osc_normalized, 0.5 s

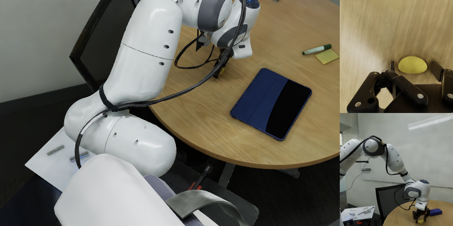R 612 71 -18, -1 18 -98, 100 9 0, 70. Camera -333 -362 1120, 48 34 -81, 57 -82 0

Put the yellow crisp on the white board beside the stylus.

[0.002, 0.002, -0.004, 0.003, 0.000, -0.005, -0.35]
